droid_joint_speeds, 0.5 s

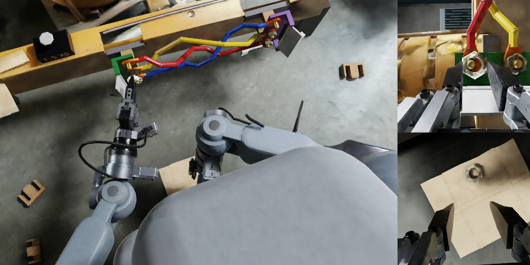R joints -59 66 -25 99 -58 16 -80, 148 -3 77, -24 21 -95, 41 91 10, 42. L joints 81 -49 6 -107 65 16 -23, 424 79 340, 90 -44 0, 1 0 -100, 25. Camera 101 23 1206, 16 -6 -98, -35 -94 0

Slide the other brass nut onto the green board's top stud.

[0.19, 0.08, -0.23, -0.18, 0.16, -0.08, -0.03, 0.59, 0.00, 0.00, 0.00, 0.00, 0.00, 0.00, 0.00, 1.00]
